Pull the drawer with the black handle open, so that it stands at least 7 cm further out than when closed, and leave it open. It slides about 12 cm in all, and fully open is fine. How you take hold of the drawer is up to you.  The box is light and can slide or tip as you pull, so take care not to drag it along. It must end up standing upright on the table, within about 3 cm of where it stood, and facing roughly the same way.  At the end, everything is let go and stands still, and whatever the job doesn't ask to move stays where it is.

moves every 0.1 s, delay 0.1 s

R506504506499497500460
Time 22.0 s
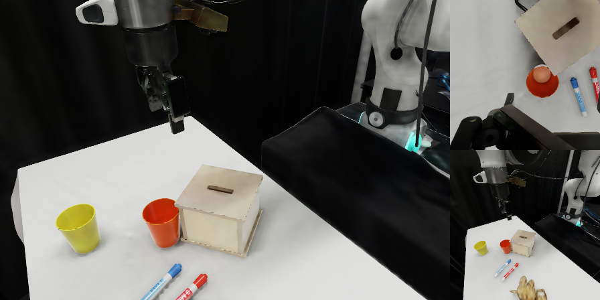C533 R472564369501599512555509417086e576458409

R512508511498494501460
R522516521495489502460
R528521526494486502460
R533527531493484502460
R532529530493483502460
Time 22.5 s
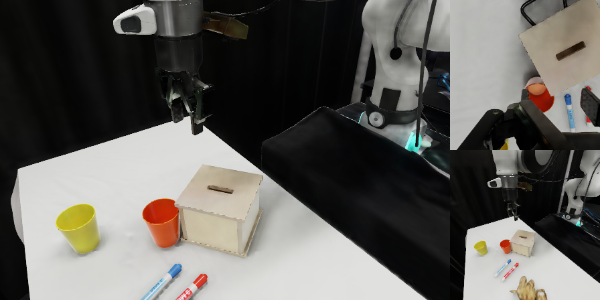C533 R482571378498600506569506428052e583455414

R532532528493483502460
R530534527493483502462
R527536525493483502470
R525537524493484502479
R520533518494486502488
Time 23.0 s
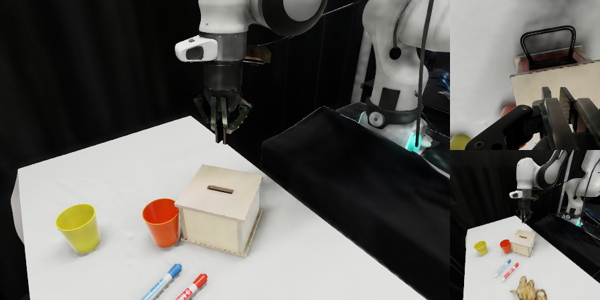C533 R497588392495600493588501453008e591453420

R516529513494488502500
R509520507496492502500
R506515506497495501500
R502506501
hold
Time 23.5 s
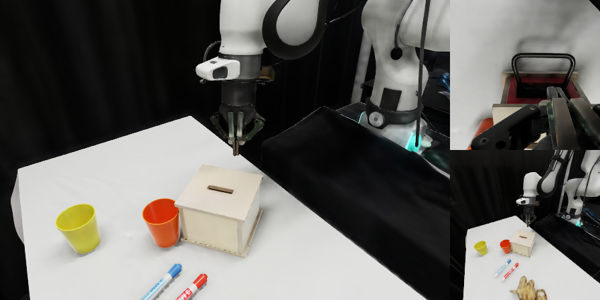C533 R504600398495599485595500468000e588453420

hold
hold
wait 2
R500510500
R500519499
R498531497501501500500
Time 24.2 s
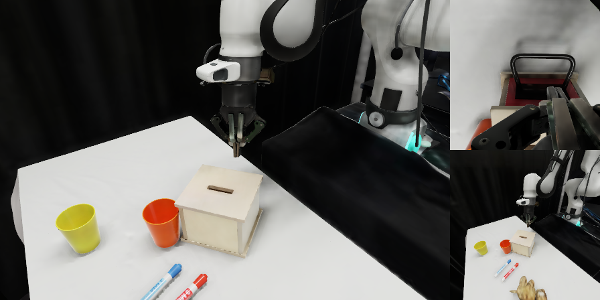C533 R504602398495599485595499468000e586454419

R496535494
R496526494500501501500
R497522496
R498520496
R498523496
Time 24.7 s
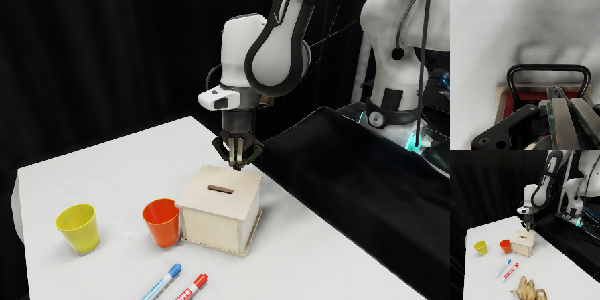C533 R503616396495599485594500467000e573459409

R496522497
R497515497
R498512498
R500510501
R501508504
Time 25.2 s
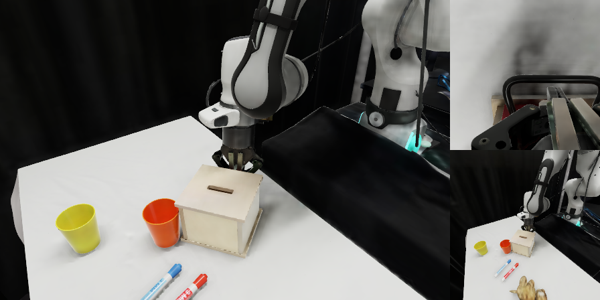C533 R503625395495599486594500467000e564464405

R502504509
R503501511
R505500514501501499500
R507499517503501499500
R509499522505500498500
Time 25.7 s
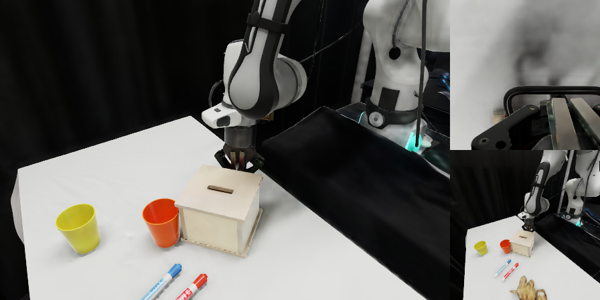C533 R505627400495599487594500466000e562465406

R510499525506500498500
R510500526505500498500
R508499522504500499500
R506499517504500499500
R505499513503500499500
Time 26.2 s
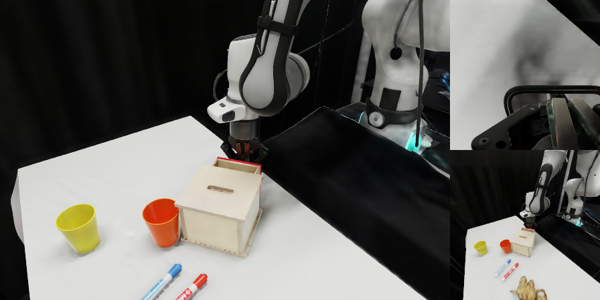C533 R509627412498600495594500466000e564464407

R505499510503500499500
R504499511
R503499509
R502500505501500500500
R502500505
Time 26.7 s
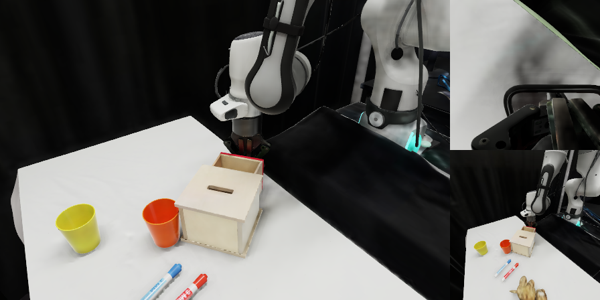C533 R511627417499600499594500466000e565463407

R502500506
R503500508501500500500
R502500507
R501499503
hold
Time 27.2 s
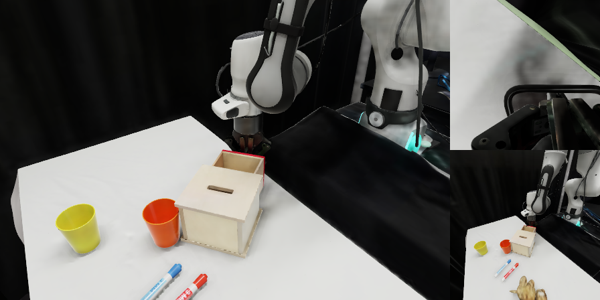C533 R512627420500600500594500466000e565463408

hold
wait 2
R499492496500500500540
R498484493500500500540
R499468493500500499540
R501458497500500499540
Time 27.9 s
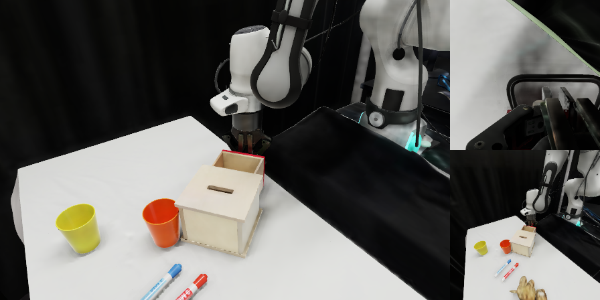C533 R511622418499600500594501467016e570460410

R503460502500501499540
R503467504500501500540
R502481505501500500540
R501490503501500500540
R500498501501500499533
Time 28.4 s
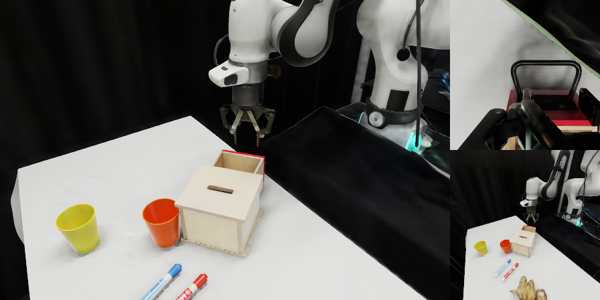C533 R511606419499600500594500466057e587453427

R499499500500500500524
R499499500500500500516
R500500500500500500508
hold
hold
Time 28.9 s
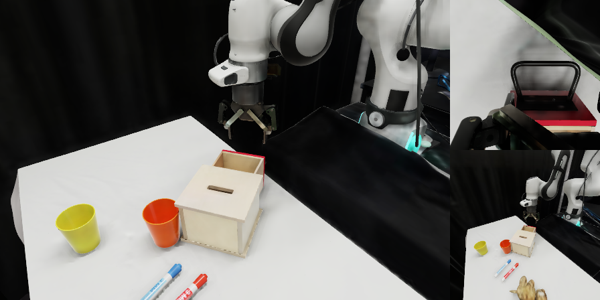C533 R512606419500600501594500466086e588453427

hold
hold
hold
hold
hold
hold
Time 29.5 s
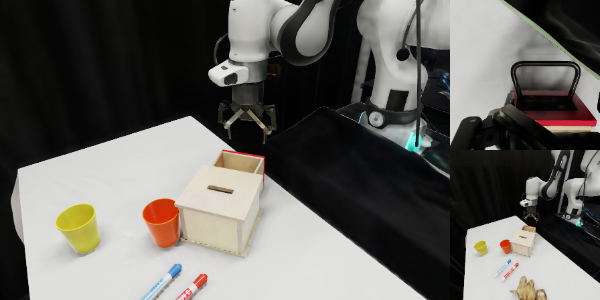C533 R511606419500600500594500466086e588453427

hold
hold
hold
hold
hold
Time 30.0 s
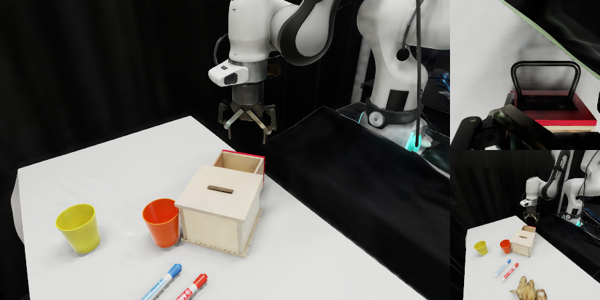C533 R511606419500600500594500466086e588453427

done
